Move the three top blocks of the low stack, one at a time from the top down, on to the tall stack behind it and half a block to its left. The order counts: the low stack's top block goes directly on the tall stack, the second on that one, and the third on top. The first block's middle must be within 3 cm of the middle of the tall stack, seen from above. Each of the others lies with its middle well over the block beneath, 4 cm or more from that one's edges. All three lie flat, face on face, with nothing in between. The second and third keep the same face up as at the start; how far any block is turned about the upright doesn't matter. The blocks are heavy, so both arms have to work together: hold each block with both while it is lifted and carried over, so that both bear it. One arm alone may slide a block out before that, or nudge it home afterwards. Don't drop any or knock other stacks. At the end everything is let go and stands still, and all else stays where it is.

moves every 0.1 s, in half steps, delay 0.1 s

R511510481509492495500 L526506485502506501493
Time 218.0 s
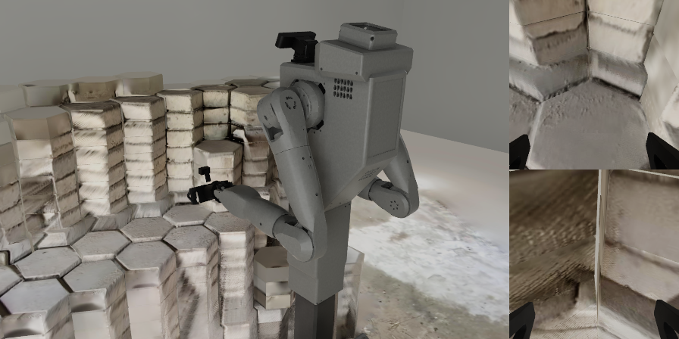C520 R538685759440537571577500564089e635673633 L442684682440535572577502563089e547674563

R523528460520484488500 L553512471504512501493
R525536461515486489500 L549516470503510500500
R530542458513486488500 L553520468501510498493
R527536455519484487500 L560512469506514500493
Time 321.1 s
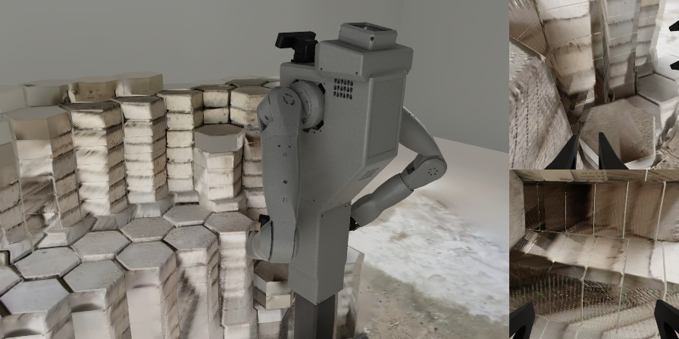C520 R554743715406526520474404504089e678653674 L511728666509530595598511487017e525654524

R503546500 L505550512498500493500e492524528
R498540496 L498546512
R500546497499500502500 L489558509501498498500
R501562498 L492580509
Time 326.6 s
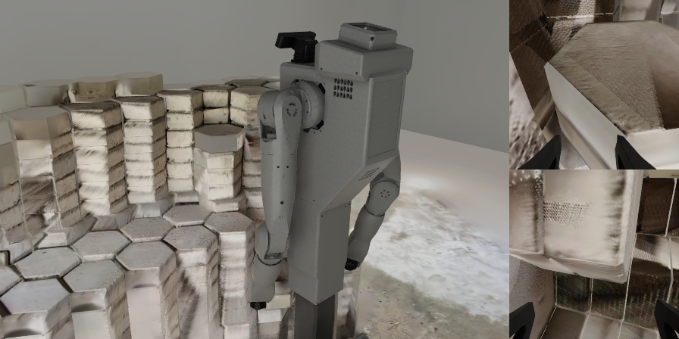C520 R561797716407532519469405506089e635678676 L509798684507532595600500493042e524683588

hold
L499500502500500500508
L500500500500500500508
L500500500500500500513
L503500500500500500513
L506500500500500500520
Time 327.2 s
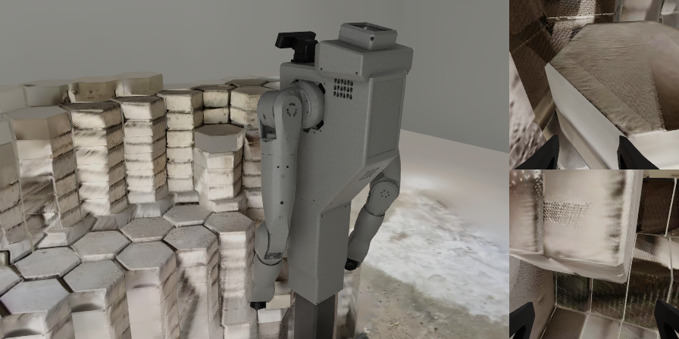C520 R561797716407532519469405506089e635678676 L509797684507532595600500493044e524683588

L510502498500500500520
L513502497500500500526
L514502502500502500522
L514502502498502499526
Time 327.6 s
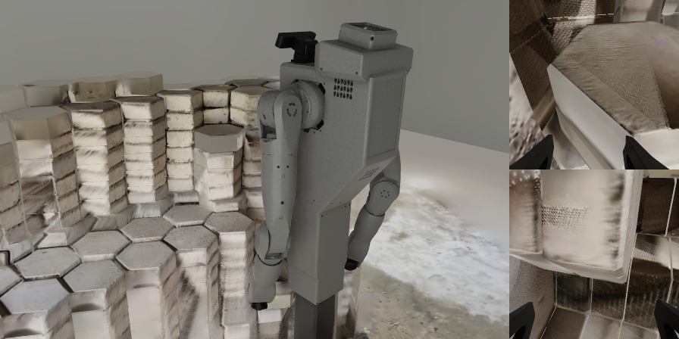C520 R561797716407532519469405506089e635678676 L510797683506531595600500494055e525683588

L515500504498502499522
L516502503497502500527
L515502504497500500522
L515502507498502499522
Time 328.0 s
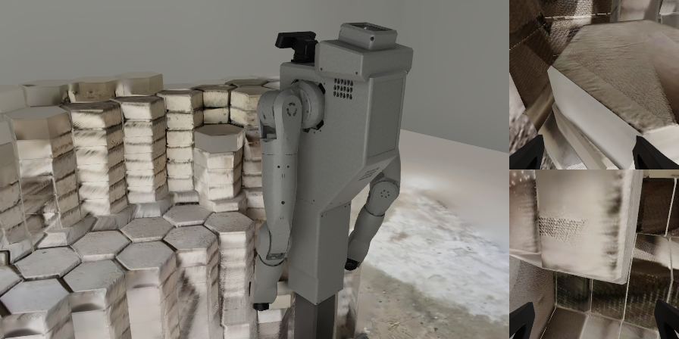C520 R561797716407532519469405506089e635678676 L511798683505531595600500494067e525682587

L515502507498502499518
L511502509498502499515
L508502509498502499513
L509500511498502499513
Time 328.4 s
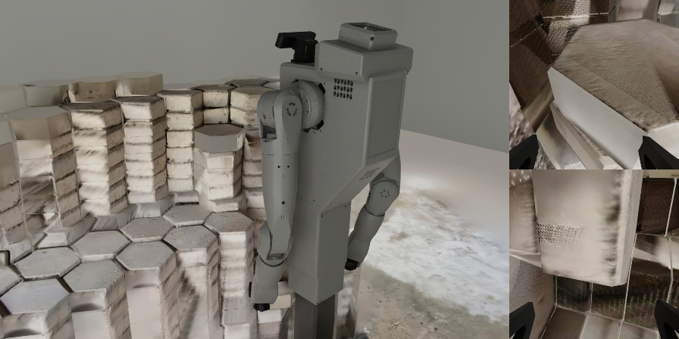C520 R561797716407532519469405506089e635678676 L512798682505531595600501494077e526682587

L509500511498502499513
L509502511498502499513
L508502509498502499513
L508500509498502499513
L508500512498502499512
L508502509498502499512
L508502509498502499512
L508500512498502499512
L508500512498502499512
L508500512498502499512
L508502509498502499512
L508502509498502499512
L508500512498502499512
L508500512498502499512
L507500511498502499512
L508502509498502499512
L503500503498500499482
L500500497500500500482
L499498486500500500476
L499500473500500500491
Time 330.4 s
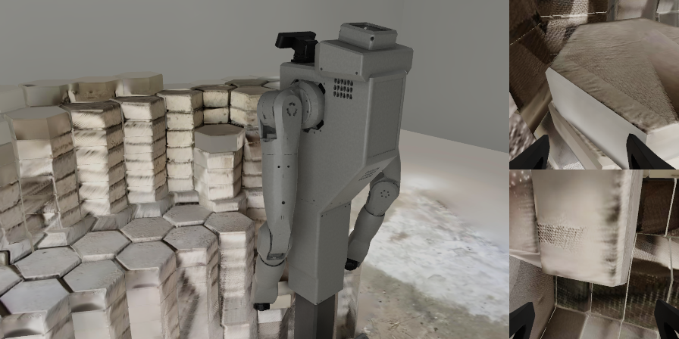C520 R561797716407532519469405506089e635678676 L512798683506531595600501493057e526682586

R496504499 L506492458501502514500
R488506498 L515488445502506523500
R484506497 L525488440500508521500
R485502496 L515496460498504512500
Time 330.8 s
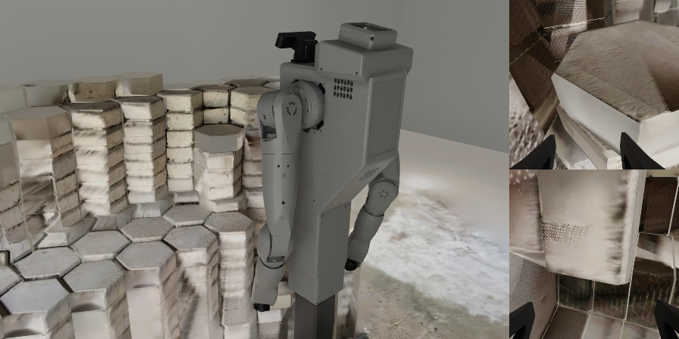C520 R561798716407532519468405506089e634679676 L513795678505530595599511491050e526681580

R488502495 L508494478500504518500
R490504497 L509492486503508531500
R491506498 L508486499505510538505
R490504497 L507492498503510537505
